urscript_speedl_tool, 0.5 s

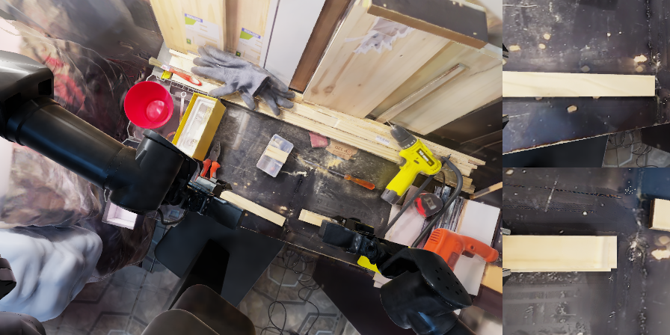R 257 694 -172, -18 98 4, 31 2 95, 28. L -77 654 -78, 33 93 -16, -42 0 -91, 49. Camera 718, 1 100 1, 100 -1 0

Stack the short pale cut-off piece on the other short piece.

speedl(in_tool([-0.002, 0.002, 0.000, 0.00, 0.00, 0.00]), a=5) # right
rq_move(216) # right
speedl(in_tool([0.003, -0.001, -0.025, 0.00, 0.00, 0.00]), a=5) # left
rq_move(138) # left
